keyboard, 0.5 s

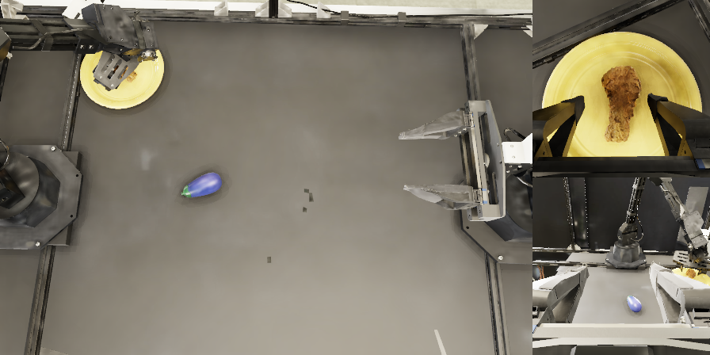R 181 532 174, -100 -7 0, 0 -3 100, 63. L -320 812 477, -55 80 25, 44 2 90, 62. Camera 856, -1 96 27, 100 1 0

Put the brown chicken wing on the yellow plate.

L> d10 r34 s4
